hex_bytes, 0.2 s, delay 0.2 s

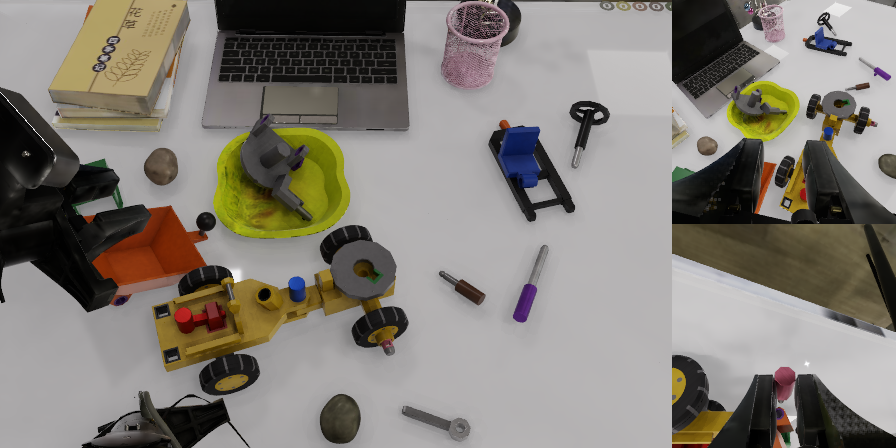R -189 677 212, -21 87 45, -92 -1 -40, 11. L -176 440 321, 54 57 62, 66 16 -73, 24. Camera 726, 0 83 56, 100 0 0

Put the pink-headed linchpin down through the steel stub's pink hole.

8067ED7F47C6830887FFF800800800800800800BC9
